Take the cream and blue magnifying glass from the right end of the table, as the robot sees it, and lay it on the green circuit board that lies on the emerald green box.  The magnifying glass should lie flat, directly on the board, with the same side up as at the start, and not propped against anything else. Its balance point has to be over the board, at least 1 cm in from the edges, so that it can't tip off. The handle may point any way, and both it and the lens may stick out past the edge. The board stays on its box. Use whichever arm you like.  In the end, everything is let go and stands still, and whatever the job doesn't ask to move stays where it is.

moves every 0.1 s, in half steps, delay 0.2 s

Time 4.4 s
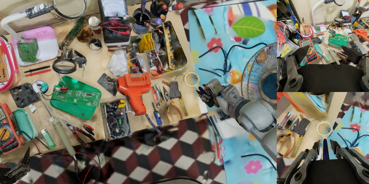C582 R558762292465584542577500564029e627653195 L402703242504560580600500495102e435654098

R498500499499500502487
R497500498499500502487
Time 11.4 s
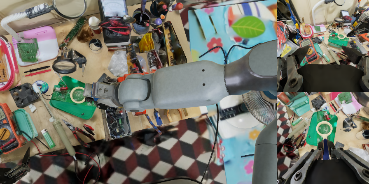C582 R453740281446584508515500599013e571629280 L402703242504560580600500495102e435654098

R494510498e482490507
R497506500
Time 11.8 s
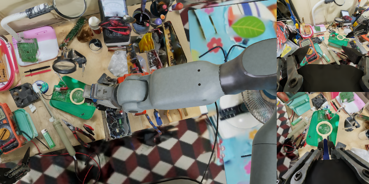C582 R452742280446584507514501599013e568628281 L402703242504560580600500495102e435654098

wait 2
R500500500500498500520
R500500500500498500520
R502500501500500500517
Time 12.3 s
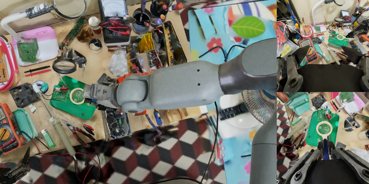C582 R452742280446584507514501599014e568628281 L402703242504560580600500495102e435654098

R500500500500500500506
hold
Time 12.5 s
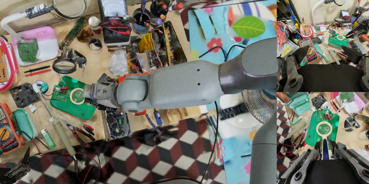C582 R452742280446584507514501599029e568628281 L402703242504560580600500495102e435654098

hold
hold
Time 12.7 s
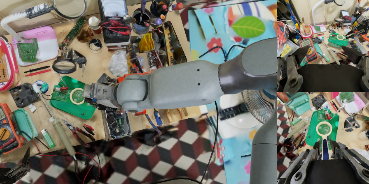C582 R452742280446584507514501599032e568628281 L402703242504560580600500495102e435654098

hold
R504476498
R508452499
R511416498
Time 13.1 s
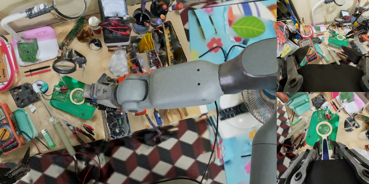C582 R452742280446584507514501599032e568627281 L402703242504560580600500495102e435654098

R512394497
R505426496
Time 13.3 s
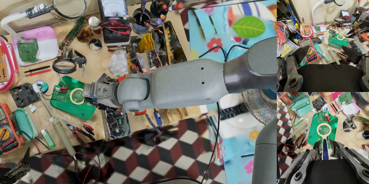C582 R454736280446584507514501599032e571624281 L402703242504560580600500495102e435654098

R500470497
R504500495
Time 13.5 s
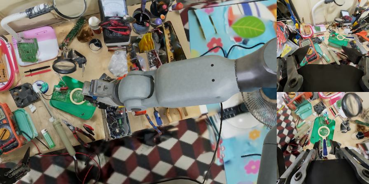C582 R454727280446584507514500599032e574619280 L402703242504560580600500495102e435654098

R505502496
R505502496
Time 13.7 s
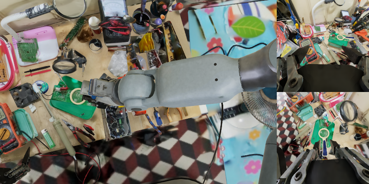C582 R454725280445583508514500599032e575617280 L402703242504560580600500495102e435654098

R502502497
R502502497
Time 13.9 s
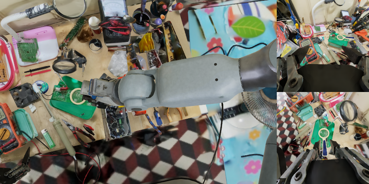C582 R454725280445583508514500599032e575617280 L402703242504560580600500495102e435654098

R502502497
R502502497
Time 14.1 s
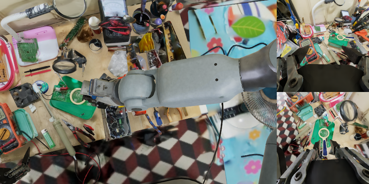C582 R454725280445584507514500599032e575617280 L402703242504560580600500495102e435654098

R502502497
hold
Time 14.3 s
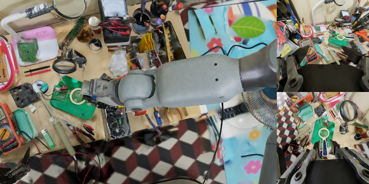C582 R454725280446584507514500599032e575617280 L402703242504560580600500495102e435654098

hold
hold
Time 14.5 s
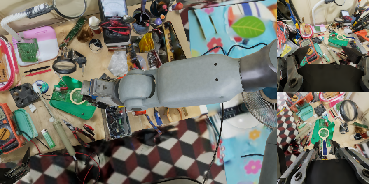C582 R454725280446584507514500599032e575617280 L402703242504560580600500495102e435654098

hold
hold
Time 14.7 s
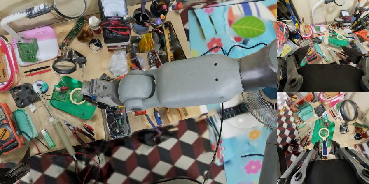C582 R455725280446584507514500599032e575617280 L402703242504560580600500495102e435654098

hold
hold
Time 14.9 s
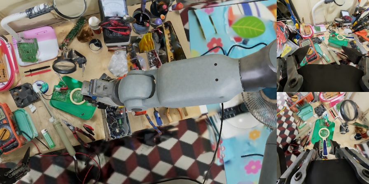C582 R455725280446584507514500599032e575617280 L402703242504560580600500495102e435654098

done
